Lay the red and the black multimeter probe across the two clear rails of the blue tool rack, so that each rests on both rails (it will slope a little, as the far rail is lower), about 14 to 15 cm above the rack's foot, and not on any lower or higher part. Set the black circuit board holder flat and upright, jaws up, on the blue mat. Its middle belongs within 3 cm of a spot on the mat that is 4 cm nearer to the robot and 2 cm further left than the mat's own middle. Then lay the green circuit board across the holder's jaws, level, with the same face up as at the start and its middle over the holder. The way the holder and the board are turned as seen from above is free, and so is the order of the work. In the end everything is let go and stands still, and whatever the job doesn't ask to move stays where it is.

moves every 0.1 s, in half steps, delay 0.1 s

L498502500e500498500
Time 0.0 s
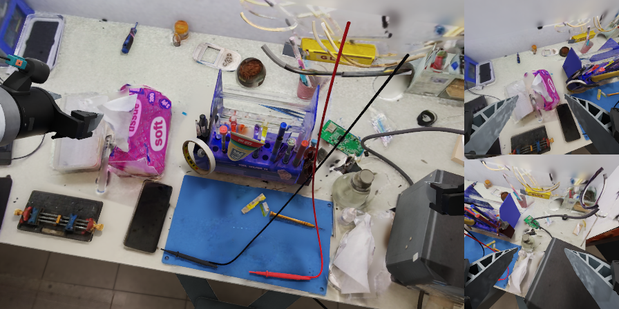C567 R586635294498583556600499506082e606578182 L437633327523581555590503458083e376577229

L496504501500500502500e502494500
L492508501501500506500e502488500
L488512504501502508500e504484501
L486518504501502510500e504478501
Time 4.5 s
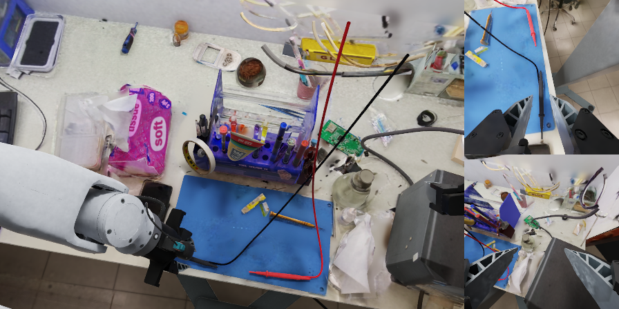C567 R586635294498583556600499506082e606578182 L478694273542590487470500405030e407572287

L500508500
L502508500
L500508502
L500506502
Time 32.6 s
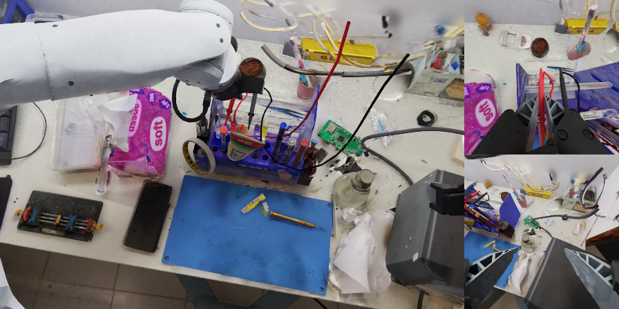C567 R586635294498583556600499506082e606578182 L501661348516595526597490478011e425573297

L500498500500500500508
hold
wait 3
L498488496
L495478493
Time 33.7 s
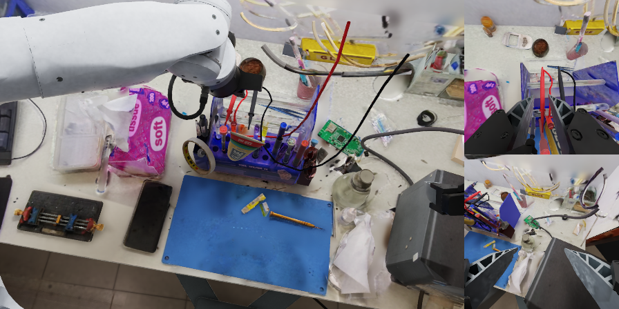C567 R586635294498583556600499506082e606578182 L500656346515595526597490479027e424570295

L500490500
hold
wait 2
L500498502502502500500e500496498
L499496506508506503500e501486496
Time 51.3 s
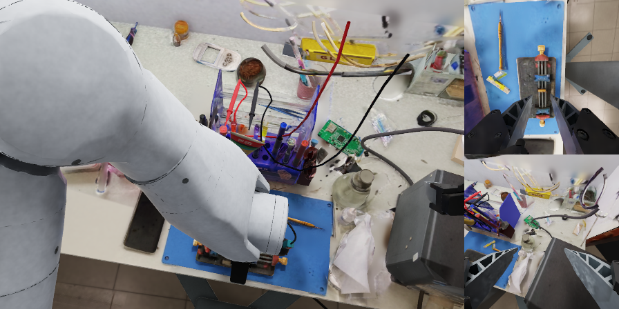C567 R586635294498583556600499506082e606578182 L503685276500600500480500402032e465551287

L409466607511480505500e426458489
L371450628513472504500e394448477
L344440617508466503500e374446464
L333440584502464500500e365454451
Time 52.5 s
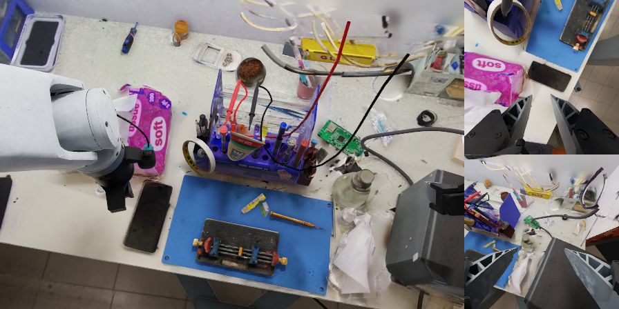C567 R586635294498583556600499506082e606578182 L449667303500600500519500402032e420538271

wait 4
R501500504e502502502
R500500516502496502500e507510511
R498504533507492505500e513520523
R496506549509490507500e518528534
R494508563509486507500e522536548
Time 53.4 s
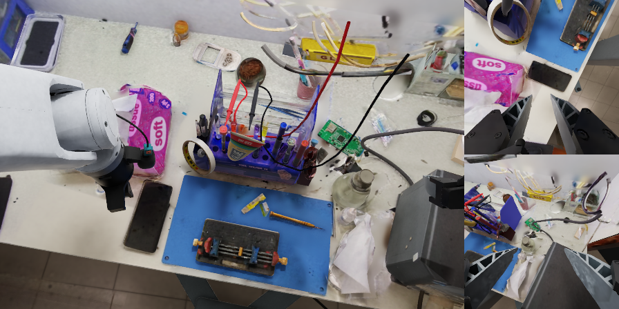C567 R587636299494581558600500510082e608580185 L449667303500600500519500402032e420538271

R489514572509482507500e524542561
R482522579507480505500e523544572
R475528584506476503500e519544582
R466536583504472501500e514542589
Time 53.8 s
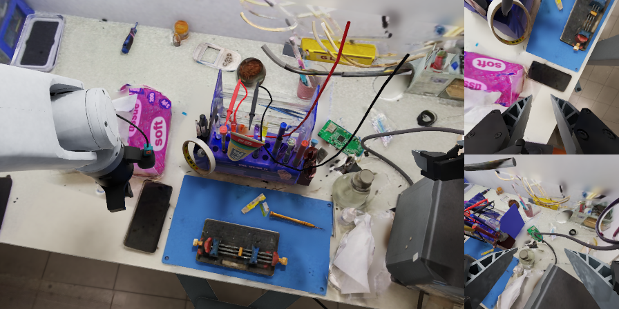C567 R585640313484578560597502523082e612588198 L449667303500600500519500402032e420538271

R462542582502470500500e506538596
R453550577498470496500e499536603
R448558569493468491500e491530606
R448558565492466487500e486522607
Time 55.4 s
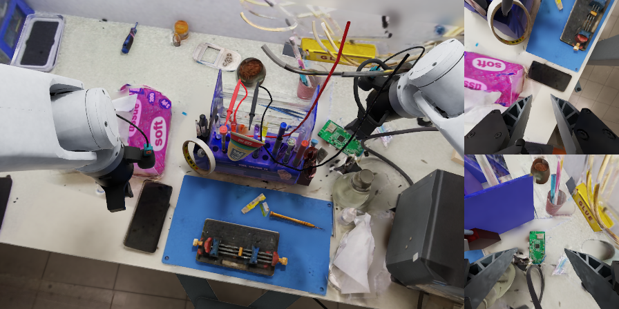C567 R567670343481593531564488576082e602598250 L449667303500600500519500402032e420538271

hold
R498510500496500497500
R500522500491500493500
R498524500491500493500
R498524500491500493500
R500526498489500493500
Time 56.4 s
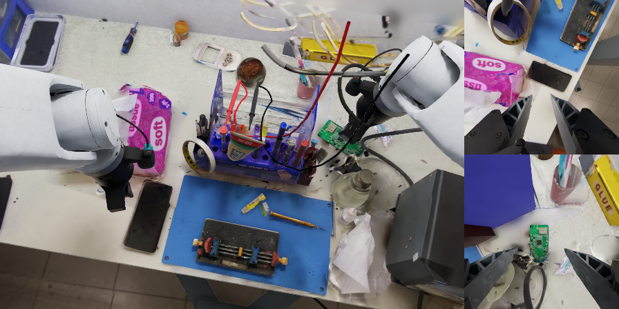C567 R567680343489598518563493577082e596599258 L449667303500600500519500402032e420538271

R502524502491500491495
R498526500489500493500
R500530498489500491500
R498530498489500491500
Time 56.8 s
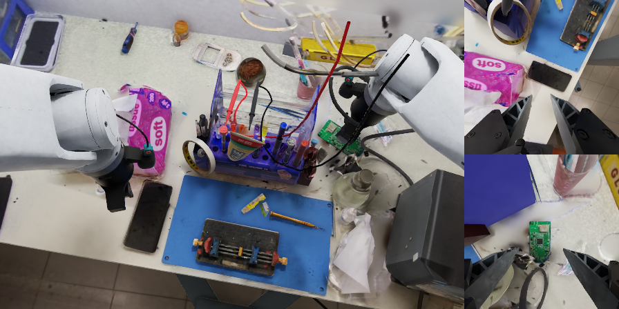C567 R567685343495599511563495578077e590598264 L449667303500600500519500402032e420538271

R496524497491500495500
R498520498493500495500
R500522498491500495500
R498524496491500495500e471498522
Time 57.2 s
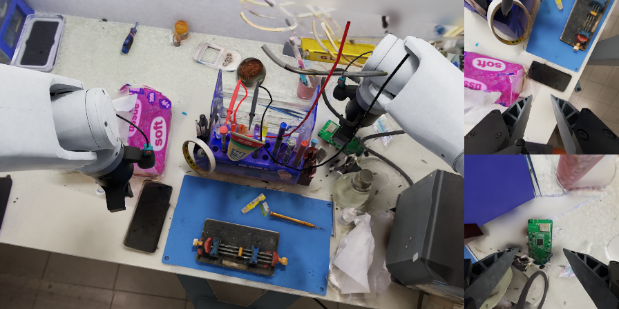C567 R567689343499600505563497578077e585599268 L449667303500600500519500402032e420538271

R498522496493500495500e472498520
R502514502495500495500
R498512502496500497500
R498514500496500497500
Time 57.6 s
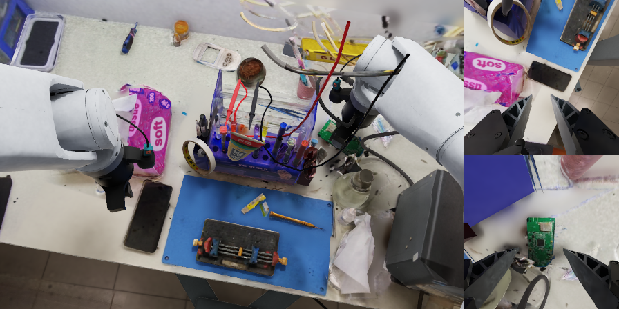C567 R568693342502600500563499578077e580599271 L449667303500600500519500402032e420538271

R498516496
R498514496
R500514498498500500500
R500514498e485502508
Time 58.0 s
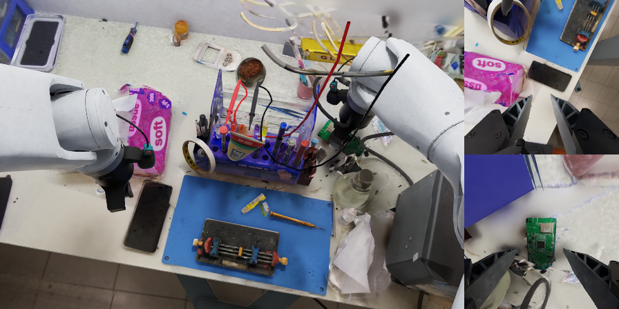C567 R567695342503600499563499578077e578600272 L449667303500600500519500402032e420538271

R498514496498500498500
R502508502
R498506502
R500508498
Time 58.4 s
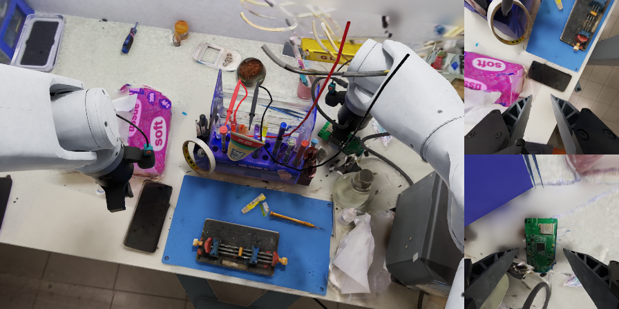C567 R567697342504600498563499578077e576601274 L449667303500600500519500402032e420538271

R500512498
R500512498
R498512498
R498512498
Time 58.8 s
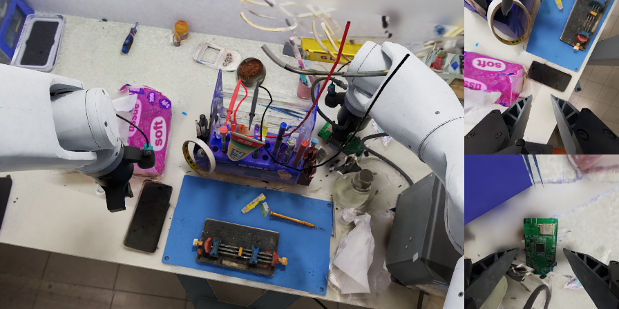C567 R567698342504600498563499578077e576602274 L449667303500600500519500402032e420538271

R498512498
R500508498
R499508496
R499508496
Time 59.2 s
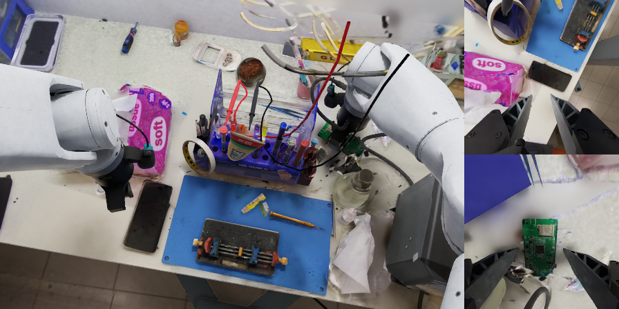C567 R567699343504600498563499578077e575602274 L449667303500600500519500402032e420538271

R499508496
R499508496
R499508494
R497508494
R497506494
R499506494
R499508494
R499508494e492502503
R499508494
R499506496
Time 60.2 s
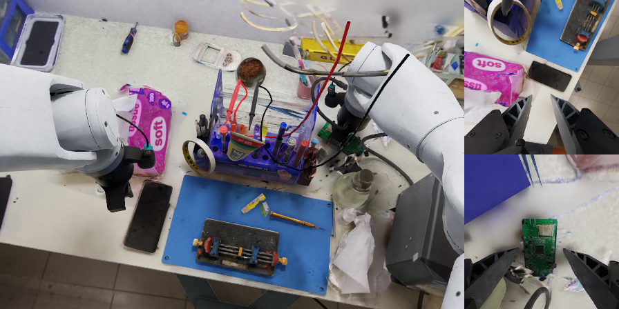C567 R567699343503600498563499577077e575602274 L449667303500600500519500402032e420538271

R497508494
R497508494
R499506494
R499504494
R497502494
R499502496498500500469
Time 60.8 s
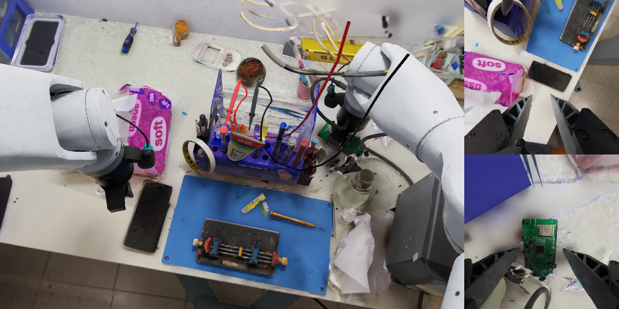C567 R567699343504600498563499578077e575602274 L449667303500600500519500402032e420538271

R501502496498500500469
R500502498498500500483
R498504498498500500492
R498504498500500500492
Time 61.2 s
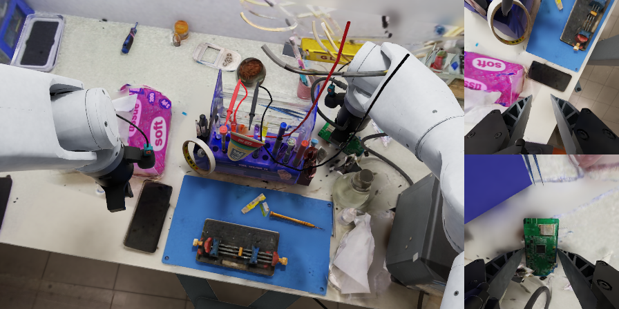C567 R567699342504600497563500578055e575602274 L449667303500600500519500402032e420538271

R500502498500500500492
R499502496
R499502496
R499494506498502500490
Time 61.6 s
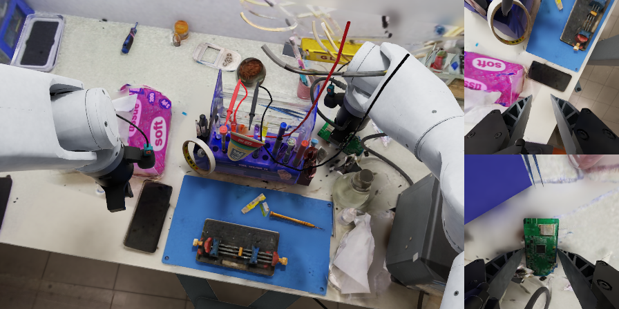C567 R567699342504600498563500578055e574602274 L449667303500600500519500402032e420538271

R498486516498506500490
R497484521
R495482521506500501490
R497480523508498503490
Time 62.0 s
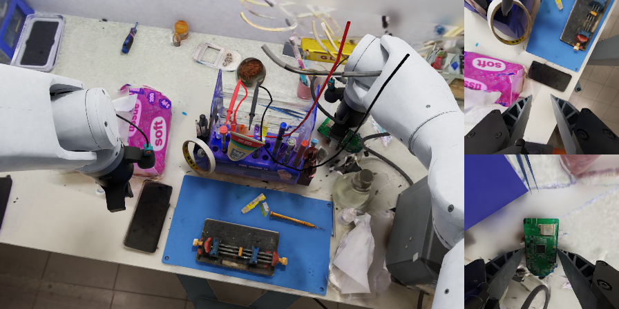C567 R567697344503600496565501576055e572602276 L449667303500600500519500402032e420538271

R499474526511498505490
R503480520508500503490
R502480518509498505490
R501476522511496507490
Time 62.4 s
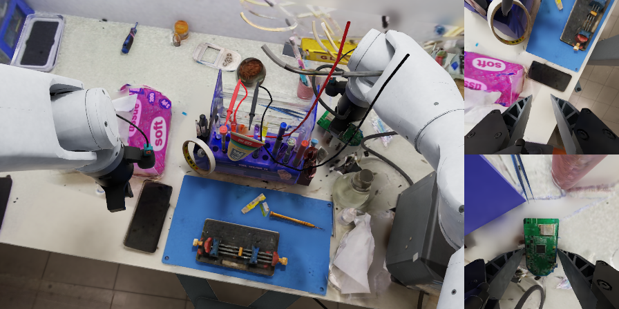C567 R566694348501600502563498577055e573600275 L449667303500600500519500402032e420538271

R503470526511496507490
R503470526513496506490
R503476520511498505490
R507474511506500503490
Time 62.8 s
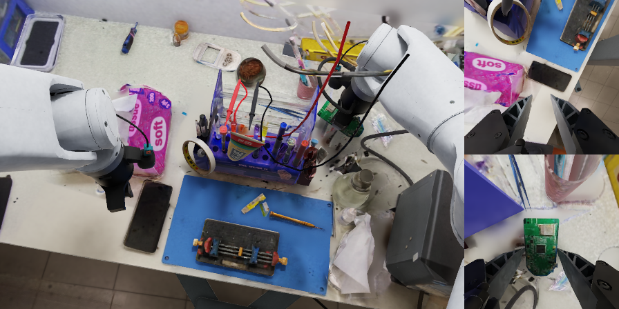C567 R566690351497600508561496579055e576599274 L449667303500600500519500402032e420538271

R509468509504500503490
R509464511
R509464511504498503490
R509466509
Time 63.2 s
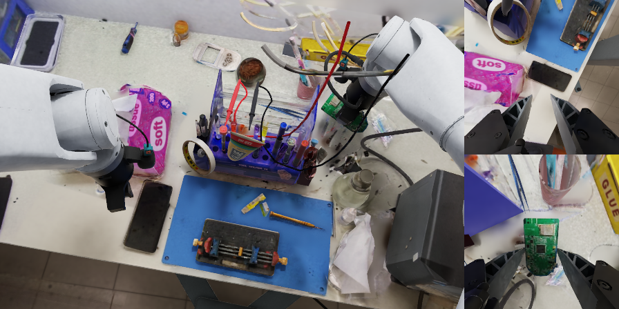C567 R567685353494599511560495580055e579596273 L449667303500600500519500402032e420538271

R513466506
R511466505504500501490
R511466505
R511472505e506478497
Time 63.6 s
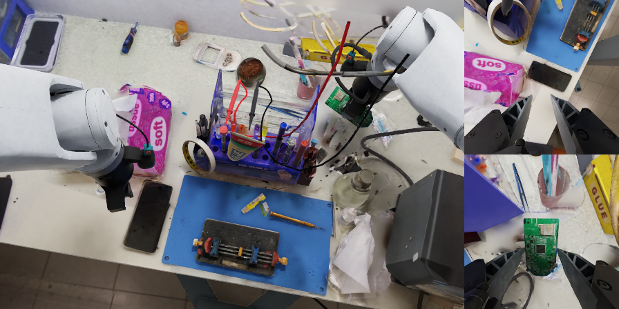C567 R568680353492599512559495580055e580593272 L449667303500600500519500402032e420538271

R507482505
R505490505
R499494506
R499494504
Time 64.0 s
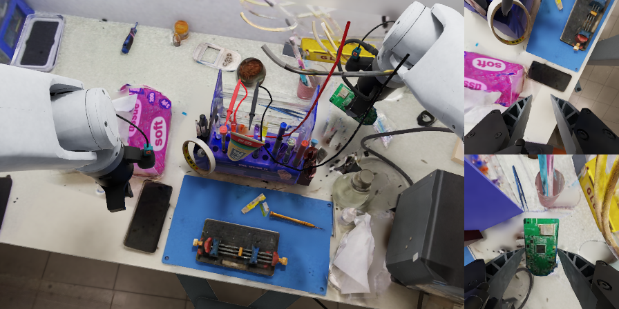C567 R570677353492599513560495580055e581590271 L449667303500600500519500402032e420538271

R501494504
R501494504
R501496504
hold
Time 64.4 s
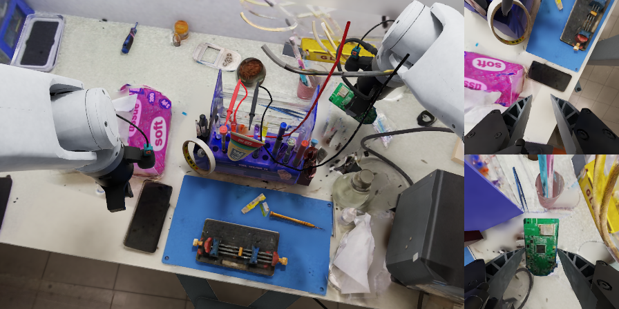C567 R569677353492599513560494580055e581590271 L449667303500600500519500402032e420538271

hold
R500494502e502496500
R496482501502498500490e506486497
R492468499504494499490e511474493
R491454495506492497490e516460486
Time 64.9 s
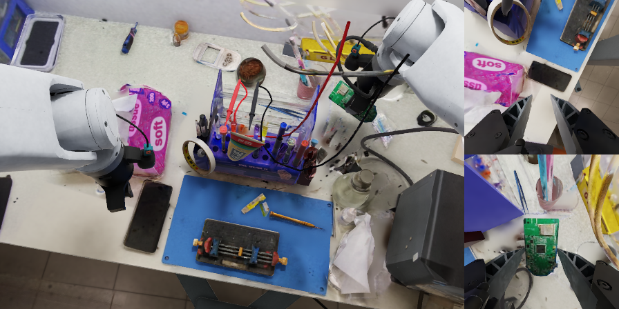C567 R569675354492599514559494580055e582589271 L449667303500600500519500402032e420538271

R491442489506492497490e521448479
R488432481506492497490e525440473
R486428472508492497490e528434464
R485428460508490497490e529430456
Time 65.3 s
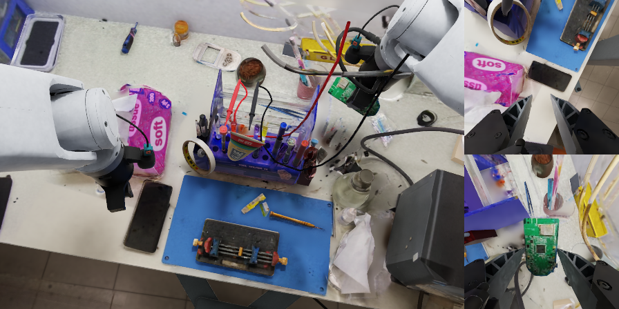C567 R565663351493598518554489584055e586578266 L449667303500600500519500402032e420538271

R485430445506490497490e528430448
R481434434504492499490e527432442
R480442424502492500490e526436436
R479450416502492500490e526444432
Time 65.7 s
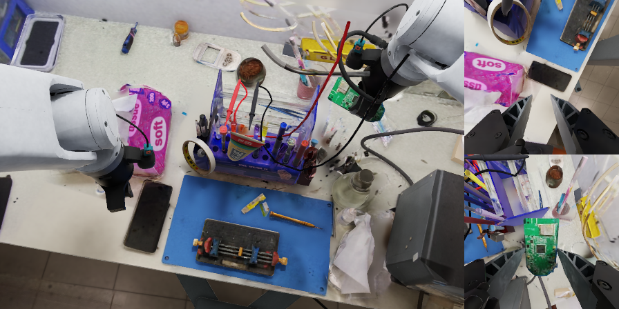C567 R561650339492598520548486587055e591564256 L449667303500600500519500402032e420538271

R476456408502492500490e523450428
R474464405500494500490e521458429
R472472405500494502490e519466431
R470480409501494504490e518474433
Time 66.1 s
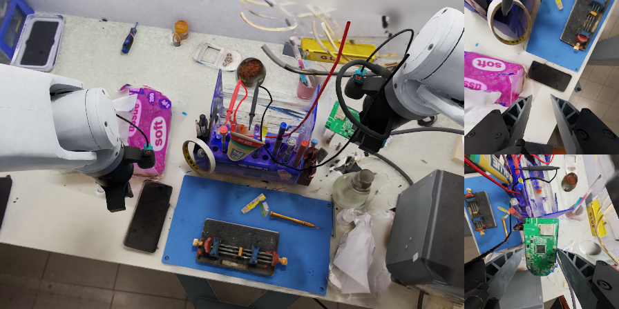C567 R555643320491598520544486589055e596555243 L449667303500600500519500402032e420538271

R473486415498494502490e515482442
R474490425498494502490e512488450
R478494438e509492459
R484496454498496502490e508496469
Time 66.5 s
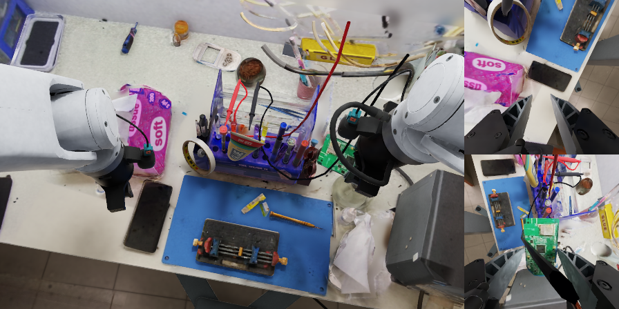C567 R550641305488598518540488591055e598551232 L449667303500600500519500402032e420538271

R490498471e504498481
R496498488e503500492
hold
hold
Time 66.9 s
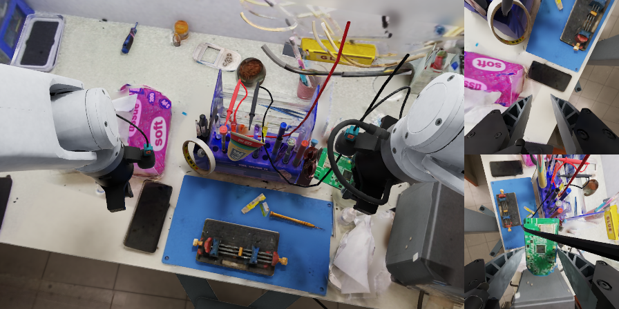C567 R547640299487598518539489591055e599551228 L449667303500600500519500402032e420538271

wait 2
R496506501e497498506
R484520504498498496490e483490528
R466542504495496491490e465482559
R448564505493494489490e447482586
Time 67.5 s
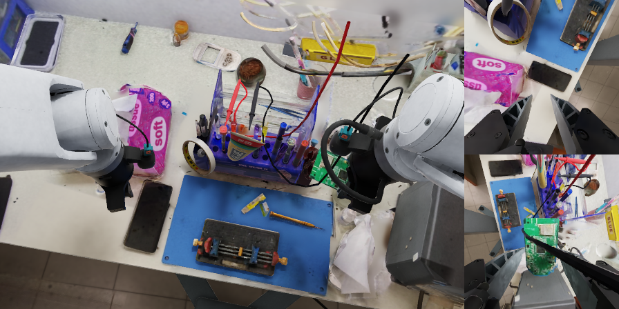C567 R545642299488598517539489591055e596550232 L449667303500600500519500402032e420538271

R431586495490492487490e429490608
R415602481488488485490e413504622
R400614462486484486490e400522628
R394620441484484486490e389540623
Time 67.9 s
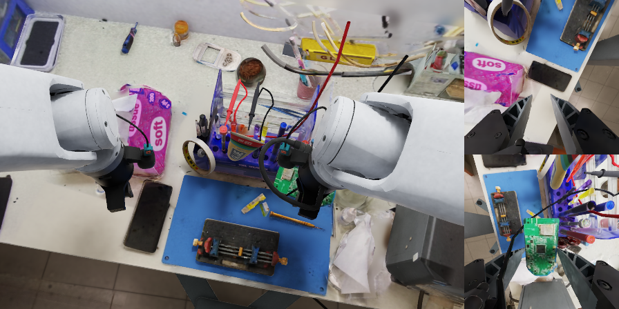C567 R530659299496599512534490593055e582549252 L449667303500600500519500402032e420538271

R393616421482482488490e387556609
R397606408485482490490e393564590
R412588409487484492490e404564569
R430564414487486496490e425552546
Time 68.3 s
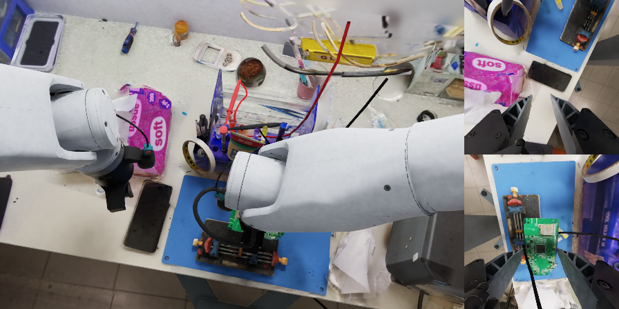C567 R510680286504600504525495597055e562558271 L449667303500600500519500402032e420538271

R456540439490492499490e453534526
R479520460492496501490e479518511
R490510473494498501490
R493506481
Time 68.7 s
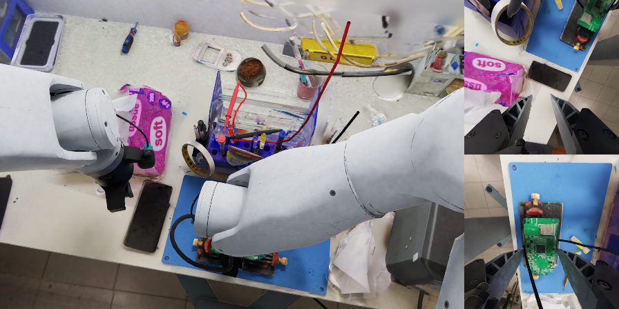C567 R504686279505600502520497598055e554564277 L449667303500600500519500402032e420538271

R495506480
R495506480
R495506480
R495506480
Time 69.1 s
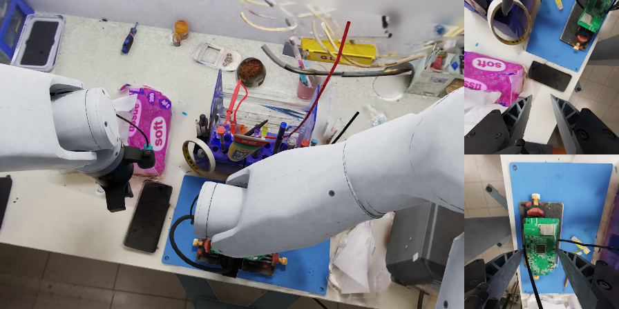C567 R504686279505600502520497598055e554564277 L449667303500600500519500402032e420538271

R496506482
R496506482
R496506482
R496504482
R496504482
R496506482
R496506482
R496504482
R496510482
R496514482
R496516482
R496516482e472496502
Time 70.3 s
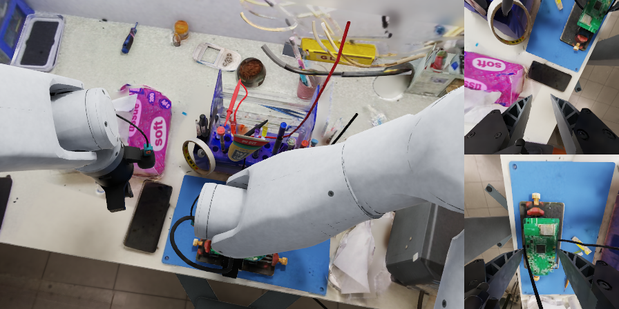C567 R504686279505600501520498598055e554564277 L449667303500600500519500402032e420538271

R496516482e468492502
R498514482
R495514480
R495514480494498501490
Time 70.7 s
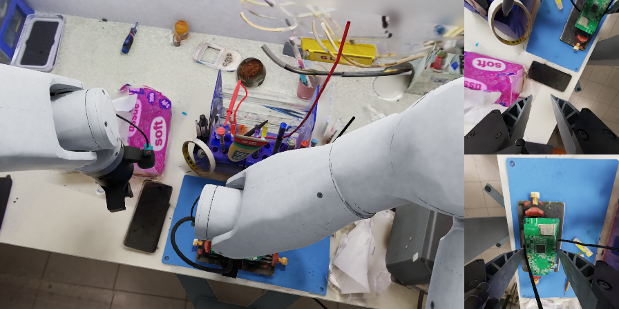C567 R504689279505600502520497598055e550563277 L449667303500600500519500402032e420538271

R495514478494498501490
R495514476494500501490
R495516476494500501490e484504502
R495516476494500501490e484504502
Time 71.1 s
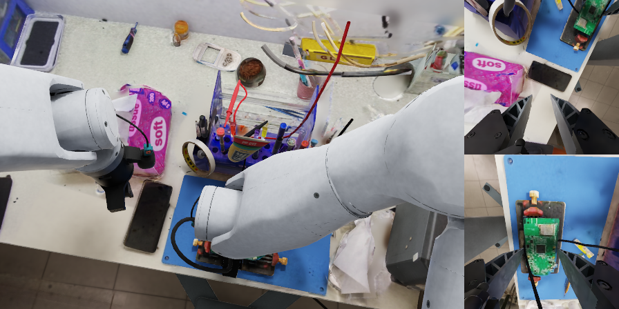C567 R504690279505600502520497598055e549564277 L449667303500600500519500402032e420538271

R497514476492498501490
R495512478494498501490
R495510478494500501490
R493508479494500503490
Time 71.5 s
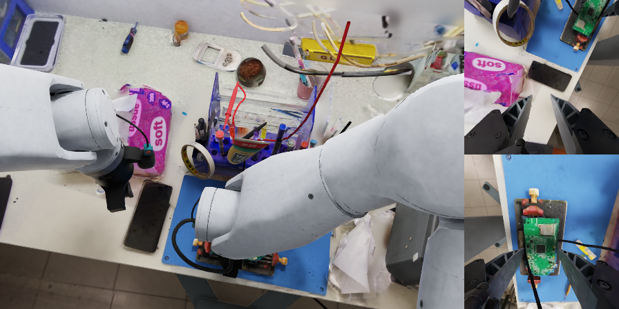C567 R504691279506600502519497598055e547564278 L449667303500600500519500402032e420538271

R495508476494500503490
R495508476492500501490
R495506476492500501490
R495506476494500501490
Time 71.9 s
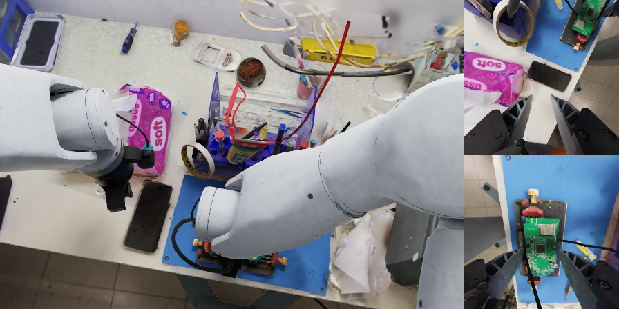C567 R504692279506600502520497598055e547565278 L449667303500600500519500402032e420538271

R495506476494500501490
R495506476494498503490
R495506476494498503490
R495506476492500501490
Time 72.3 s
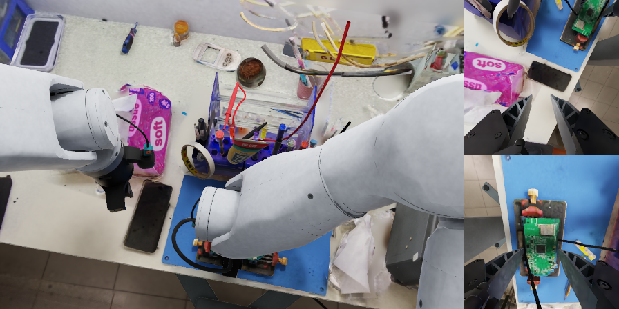C567 R504692279505600502519497598055e547565278 L449667303500600500519500402032e420538271

R495506476492500501490
R495506476494500501490
R495506476
R495506476494498501490
